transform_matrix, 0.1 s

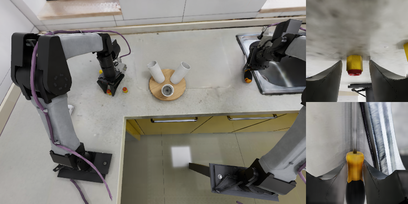R 519 -420 17, 51 -7 -86, -12 -99 1, 24. L 324 288 14, -25 7 -97, -27 -96 0, 44. Camera 47 9 555, 40 8 -91, 10 -99 -5
right matrix: 0.851 -0.123 0.510 0.519 -0.103 -0.992 -0.069 -0.420 0.515 0.006 -0.857 0.017; gripper: 0.024
left matrix: 0.928 -0.275 -0.251 0.324 -0.266 -0.962 0.068 0.288 -0.260 0.004 -0.965 0.014; gripper: 0.044

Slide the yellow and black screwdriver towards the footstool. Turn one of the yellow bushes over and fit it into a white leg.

right gripper: 0.000
left matrix: 0.930 -0.267 -0.250 0.329 -0.259 -0.964 0.066 0.287 -0.259 0.003 -0.966 0.015; gripper: 0.039
